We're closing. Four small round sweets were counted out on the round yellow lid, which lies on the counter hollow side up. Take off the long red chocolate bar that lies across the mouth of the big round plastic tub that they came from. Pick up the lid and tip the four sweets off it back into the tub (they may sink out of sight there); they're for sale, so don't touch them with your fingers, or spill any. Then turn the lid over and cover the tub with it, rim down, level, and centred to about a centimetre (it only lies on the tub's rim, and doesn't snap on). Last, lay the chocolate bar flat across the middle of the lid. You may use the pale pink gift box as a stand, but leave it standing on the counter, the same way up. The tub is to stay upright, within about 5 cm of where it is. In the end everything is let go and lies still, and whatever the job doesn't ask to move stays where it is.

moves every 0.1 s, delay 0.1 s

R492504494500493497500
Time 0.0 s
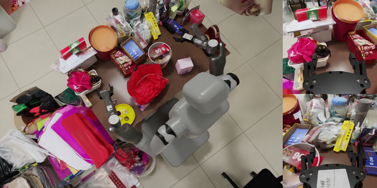C573 R559798448422527556559502581070e632823350 L436796352465528590593501536070e514822257

R483508489500486493500
R480509488500483491500
R480508488500483491500
R481509489500484492500
R481509488500483492500
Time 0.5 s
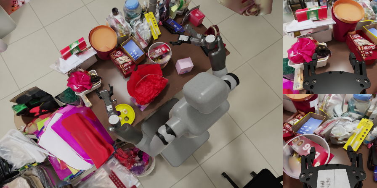C573 R551802442414537535536497593070e639818360 L436796352465528590593501536070e514822257

R480509488500483492500
R481508489501484491500
R481508488501483491500
R480508489501483492500
R480508489500484492500e504471537
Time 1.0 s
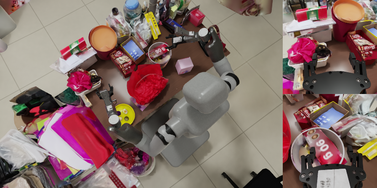C573 R541807435414550507504494600070e643809376 L436796352465528590593501536070e514822257

R481508488500484492500e503468537
R483510491501484491500
R481509489500483491500
R488503495501490495500
R490501497501492496500e495479519
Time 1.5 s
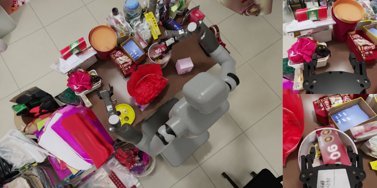C573 R531812428423562483475496597070e639798392 L436796352465528590593501536070e514822257

R489505493500490495500e493476521
R490505496501490494500
R493502497501494497500
R493501497500496498500
R494503496500495498500e496484511
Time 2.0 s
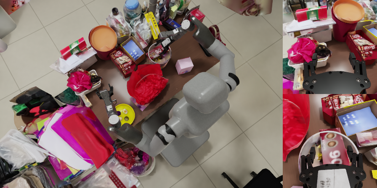C573 R527814426431567473461498592070e635790400 L436796352465528590593501536070e514822257

R493502496500495498500e497481512
R497503500501496496500
R495501498501495497500
R493501497500495498500
R494501497500496499500e495485508
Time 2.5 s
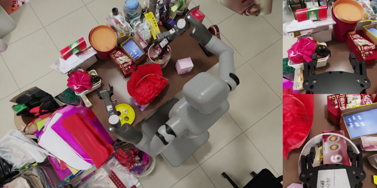C573 R524815424437570467453500588070e632785404 L436796352465528590593501536070e514822257

R497501499e500486506
R501501503
hold
hold
hold
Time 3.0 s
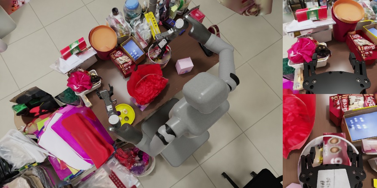C573 R523815423438570465451500587070e631782405 L436796352465528590593501536070e514822257

R498510504
R496521506500501499500
R497524503
R499521500e502497501
R500519500e504494502
R502517502
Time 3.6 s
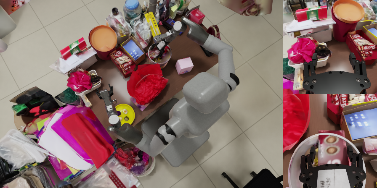C573 R522825425438571465452501587070e630783405 L436796352465528590593501536070e514822257

R501509500500500500460
R501504499500500500460
R501502499500500500460
R501501499500500500460
R501502499500500500460
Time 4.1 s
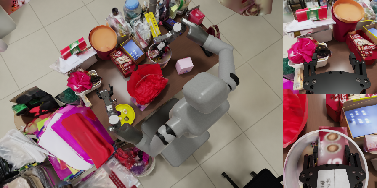C573 R522827425438571466452500588058e630782405 L436796352465528590593501536070e514822257

hold
hold
R502484500
R504466501
R509458500501501501490
R515462498501502501490e522479502
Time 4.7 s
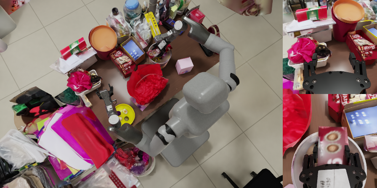C573 R524820424439571465452502588058e633780406 L436796352465528590593501536070e514822257

R524479492501503501490e533481496
R530491491502505500490
R531499488501505499490
R531499487501504500490
R533499486500504500490
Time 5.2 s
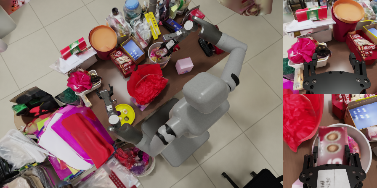C573 R536813419436571470458501591058e649772402 L436796352465528590593501536070e514822257

R533500487500505500490
R533500487501505500490
R534501486501505500490
R534501486501505499490
R534506486501504499490
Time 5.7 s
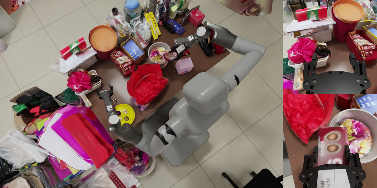C573 R553813412433570476467500594058e666759391 L436796352465528590593501536070e514822257

R533510486500504499490
R524509491499503498490
R514515495500502499490
R508520496
R508519495
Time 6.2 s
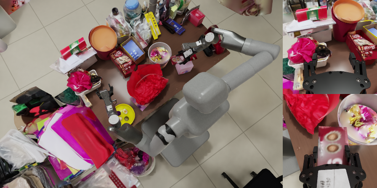C573 R564818407432571480472500596058e674745382 L436796352465528590593501536070e514822257

R503515498
R500513501
R499511500
R499509500
R499507501
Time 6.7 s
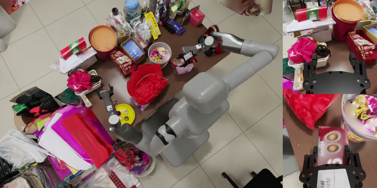C573 R566826406433571480472500596058e673746382 L436796352465528590593501536070e514822257

R499506501
R498505501
R498506500
R499505500
R499503501
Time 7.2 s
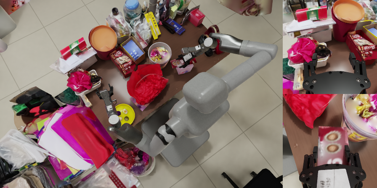C573 R566830406433571480472501596058e673748383 L436796352465528590593501536070e514822257

R499500501
R498499501
R499499501
R499499501
R499499501
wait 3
R498508499500501500490
R496517497
R498519495
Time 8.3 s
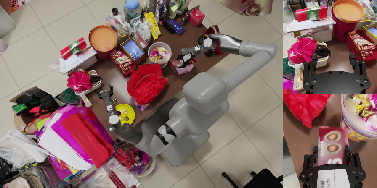C573 R565832407432571481473500596058e672749384 L436796352465528590593501536070e514822257

R500516497
R500509499500501500514
R500504499500501500513
R500501498500500500510
R501501498
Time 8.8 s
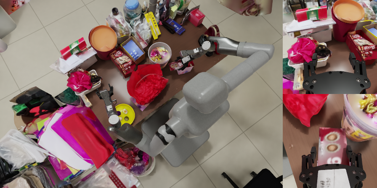C573 R565837406432571482474499596069e672751385 L436796352465528590593501536070e514822257

R501501498
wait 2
R501476500
R500452500
R498464504
R499488503
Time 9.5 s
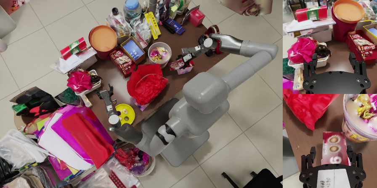C573 R565827405432571481474501596069e673747383 L436796352465528590593501536070e514822257

hold
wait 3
L497501499499499501500e499499498
L489505494496498505500e496498493
L478510489492496510500e492495486
L467514483487493515500e489491479
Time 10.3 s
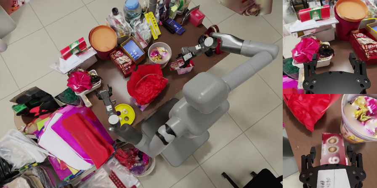C573 R565825406432571482474500596069e673746382 L432797350461529587592508538070e512821254

L460514478483493521500e485487472
L456510475481494526500e482482467
L454505473479495530500e479477464
L456499476476498534500e476472463
L462493483474502536500e473466464
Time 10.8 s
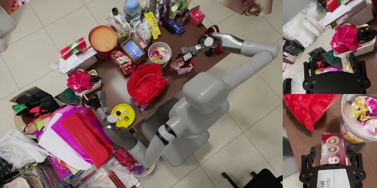C573 R565825406432571482473500596069e673746382 L410800338437530571570560537070e503812240

L471488493474507538500e471460465
L483488505473514539500e471454469
L498495516471520538500e470449474
L512506524471526536500e469445480
L526521527470531532500e469443487
